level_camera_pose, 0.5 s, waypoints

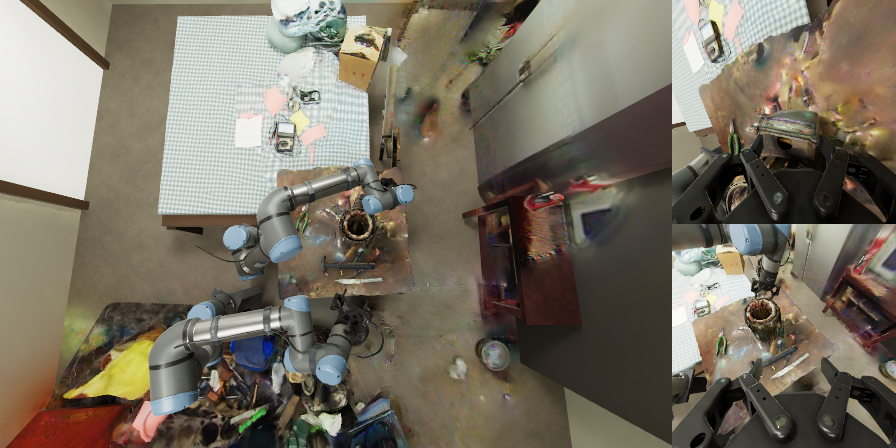R 76 967 -124, 30 78 54, 88 0 -48, 87. L 161 1229 294, -35 93 11, 89 37 -27, 84. Camera 1391, 0 99 15, 100 0 0
R519742219530578554588500452087 L540807324465593511589537473084

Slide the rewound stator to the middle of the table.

R519742219530578554588500452088 L538807325463593509590538477083
